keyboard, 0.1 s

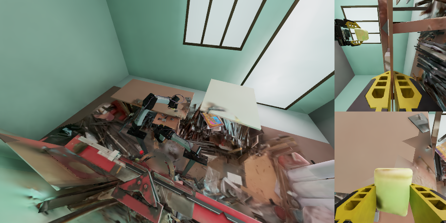R 81 877 884, 17 78 60, 96 1 -28, 53. L -60 1041 708, 37 0 93, 2 100 -1, 2. Camera 920, 0 74 67, 100 0 0

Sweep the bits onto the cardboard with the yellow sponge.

R> d11 f5 w10 i1 e1 x10 L> x2
